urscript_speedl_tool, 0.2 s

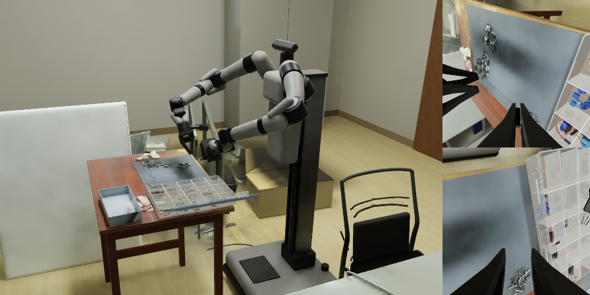R -142 691 1837, 27 87 -41, 12 -45 -88, 24. L -72 687 1748, -36 68 64, 32 73 -60, 4. Camera 823, 0 34 94, 100 0 0

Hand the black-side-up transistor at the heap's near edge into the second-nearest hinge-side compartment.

speedl(in_tool([-0.004, -0.102, -0.022, 0.33, -0.05, -0.56]), a=5) # right
rq_move(185) # right
speedl(in_tool([-0.028, 0.086, -0.079, -0.64, 0.03, 0.15]), a=5) # left
rq_move(255) # left
